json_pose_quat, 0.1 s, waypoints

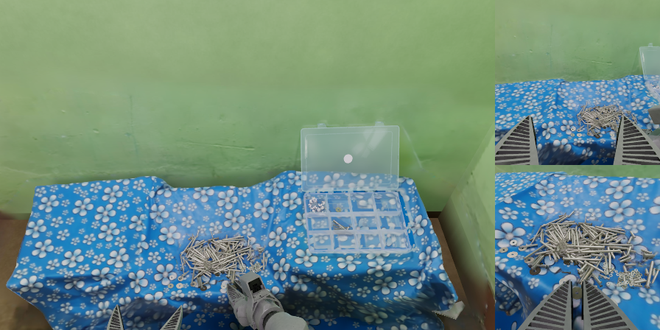R 499 98 15, 66 41 -63, 49 -87 -5, 13. L 329 259 260, 92 0 -40, -1 -100 -2, 119. Camera -11 41 1098, 66 1 -75, 0 -100 -2
{"right": {"position": [0.499, 0.098, 0.015], "rotation": [0.133, -0.877, -0.220, -0.407], "gripper": 0.013}, "left": {"position": [0.329, 0.259, 0.260], "rotation": [0.004, -0.837, 0.009, -0.547], "gripper": 0.119}}

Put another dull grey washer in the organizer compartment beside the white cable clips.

{"right": {"rotation": [0.130, -0.879, -0.224, -0.401], "gripper": 0.007}}
